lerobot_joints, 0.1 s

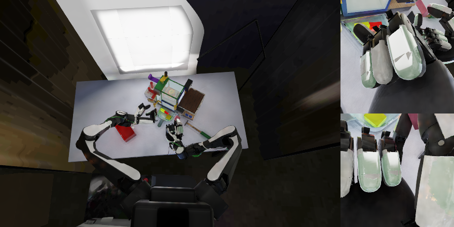R joints -47 -93 41 -93 -68 -118, 372 -27 95, 84 -53 -4, -24 -44 86, 13, tips 45 96 71, 49 57 76, 24 79 11, 36 79 -5, 51 78 -21. L joints 49 -61 76 76 -55 116, 456 136 96, 82 -30 -48, -46 -85 -27, 30, tips 20 -104 68, 22 -46 71, 16 -78 7, 32 -76 -5, 50 -74 -17. Camera 6 18 1191, 35 0 -94, 1 -100 1
{"right_j1.pos": -47.5, "right_j2.pos": -93.1, "right_j3.pos": 40.8, "right_j4.pos": -93.1, "right_j5.pos": -68.1, "right_j6.pos": -118.2, "right_grip.pos": 13, "right_thumb_x.pos": 45.2, "right_thumb_y.pos": 96.2, "right_thumb_z.pos": 71.3, "right_index_x.pos": 48.9, "right_index_y.pos": 57.0, "right_index_z.pos": 75.5, "right_middle_x.pos": 24.3, "right_middle_y.pos": 79.0, "right_middle_z.pos": 10.8, "right_ring_x.pos": 36.1, "right_ring_y.pos": 79.0, "right_ring_z.pos": -5.5, "right_little_x.pos": 50.8, "right_little_y.pos": 77.7, "right_little_z.pos": -20.7, "left_j1.pos": 48.6, "left_j2.pos": -60.7, "left_j3.pos": 76.4, "left_j4.pos": 75.7, "left_j5.pos": -54.9, "left_j6.pos": 116.5, "left_grip.pos": 31, "left_thumb_x.pos": 19.7, "left_thumb_y.pos": -104.1, "left_thumb_z.pos": 68.3, "left_index_x.pos": 21.7, "left_index_y.pos": -45.9, "left_index_z.pos": 70.8, "left_middle_x.pos": 15.9, "left_middle_y.pos": -77.5, "left_middle_z.pos": 7.0, "left_ring_x.pos": 32.4, "left_ring_y.pos": -76.5, "left_ring_z.pos": -5.2, "left_little_x.pos": 49.6, "left_little_y.pos": -74.3, "left_little_z.pos": -17.3}

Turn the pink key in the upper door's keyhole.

{"right_j1.pos": -47.6, "right_j2.pos": -95.2, "right_j3.pos": 39.8, "right_j4.pos": -93.6, "right_j5.pos": -69.5, "right_j6.pos": -118.4, "right_grip.pos": 0, "right_thumb_x.pos": 45.2, "right_thumb_y.pos": 96.3, "right_thumb_z.pos": 71.4, "right_index_x.pos": 48.9, "right_index_y.pos": 57.0, "right_index_z.pos": 75.5, "right_middle_x.pos": 24.3, "right_middle_y.pos": 79.0, "right_middle_z.pos": 10.8, "right_ring_x.pos": 36.1, "right_ring_y.pos": 79.0, "right_ring_z.pos": -5.4, "right_little_x.pos": 50.8, "right_little_y.pos": 77.7, "right_little_z.pos": -20.7, "left_j1.pos": 48.6, "left_j2.pos": -60.7, "left_j3.pos": 76.4, "left_j4.pos": 75.7, "left_j5.pos": -54.9, "left_j6.pos": 116.5, "left_grip.pos": 37, "left_thumb_x.pos": 19.7, "left_thumb_y.pos": -103.4, "left_thumb_z.pos": 68.2, "left_index_x.pos": 21.8, "left_index_y.pos": -46.6, "left_index_z.pos": 70.6, "left_middle_x.pos": 15.9, "left_middle_y.pos": -77.5, "left_middle_z.pos": 7.1, "left_ring_x.pos": 32.4, "left_ring_y.pos": -76.5, "left_ring_z.pos": -5.2, "left_little_x.pos": 49.6, "left_little_y.pos": -74.3, "left_little_z.pos": -17.4}
